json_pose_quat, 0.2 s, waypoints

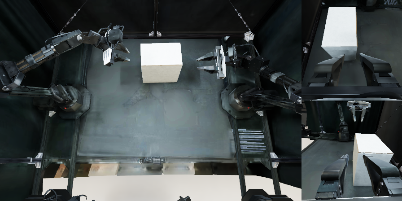R 107 -197 244, -3 100 -2, 100 3 9, 31. L 132 135 277, 3 -74 -68, -100 -3 -1, 31. Camera -315 26 1022, 30 0 -95, 0 -100 0
{"right": {"position": [0.107, -0.197, 0.244], "rotation": [0.481, -0.471, -0.535, -0.510], "gripper": 0.031}, "left": {"position": [0.132, 0.135, 0.277], "rotation": [0.276, 0.655, -0.640, 0.292], "gripper": 0.031}}

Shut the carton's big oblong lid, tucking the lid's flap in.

{"done": true}
